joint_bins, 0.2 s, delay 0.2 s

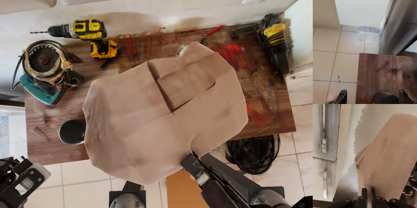R joints 123 -110 131 -192 -80 258, 322 117 487, 72 68 -15, 3 -24 -97, 9. L joints 84 -130 122 -82 -64 75, 240 530 311, 5 42 -90, 98 14 12, 87. Camera 389 170 745, 10 -1 -99, -3 -100 0

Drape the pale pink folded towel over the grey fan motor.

128 128 128 128 128 128 7 128 128 128 128 128 128 255
